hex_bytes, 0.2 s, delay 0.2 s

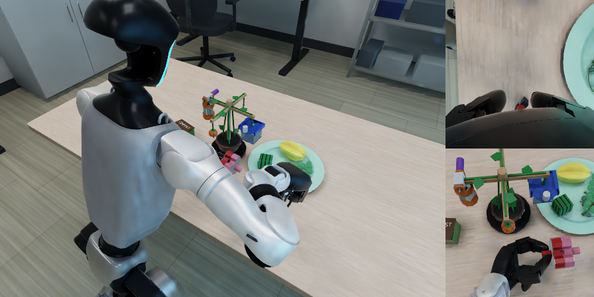R 140 595 453, -26 96 9, 55 7 83, 28, tips -34 66 133, -35 101 126, -59 42 53. L -7 584 573, 88 -21 -42, 47 57 68, 13, tips 23 74 117, 24 96 119, 54 44 49. Camera 694, 0 68 73, 100 0 0

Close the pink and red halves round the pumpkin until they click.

8757747B7873988896A1C800800800800800800800800800800800800800800800FFF800800800800800800800800800
